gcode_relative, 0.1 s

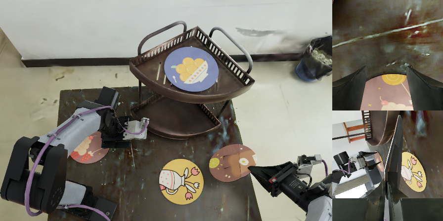R 265 -240 163, 55 69 -47, -26 -39 -88, 3. L 244 217 35, 14 -35 -93, -96 -29 -4, 59. Camera 8 -2 895, 43 9 -90, 33 -94 6

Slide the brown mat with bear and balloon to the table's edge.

T1 G91 G1 X0.0 Y0.0 Z0.0 A0.0 B0.0 C0.0 S0.0
T2 G91 G1 X-0.2 Y-0.1 Z-2.8 A-0.2 B-0.1 C-0.1 S59.4
